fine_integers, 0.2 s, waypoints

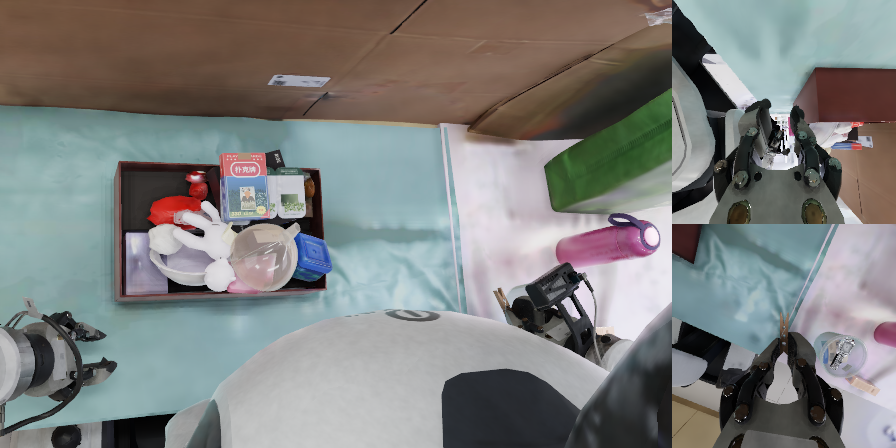R 129 -411 146, 46 22 -86, 41 -91 -1, 10. L 119 175 97, 3 -60 -80, 100 6 -1, 23. Camera 127 209 972, 15 -38 -91, -7 -92 37
12883,-41119,14630,-28535,-6155,-7777,985,11904,17466,9659,17891,19090,-5974,2341

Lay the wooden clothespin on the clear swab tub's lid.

12672,-43912,14307,-29015,-5198,-7859,0,11911,17469,9676,17897,19102,-5957,2374
